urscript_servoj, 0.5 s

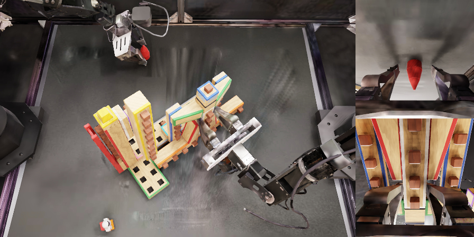R joints 29 25 38 -100 87 -27, 22 -55 162, 78 62 2, -62 78 1, 31. L joints 49 21 25 -44 27 79, 291 113 18, 2 -50 -87, 100 5 0, 61. Camera -254 2 729, 41 0 -91, 1 -100 0
servoj([0.5110, 0.4282, 0.6674, -1.7370, 1.5217, -0.4712]) # right
rq_move(139) # right
servoj([0.8500, 0.3585, 0.4373, -0.7605, 0.4770, 1.3803]) # left
rq_move(26) # left

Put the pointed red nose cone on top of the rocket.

rq_move(255) # right
servoj([0.8478, 0.3570, 0.4408, -0.7612, 0.4700, 1.3749]) # left
rq_move(239) # left
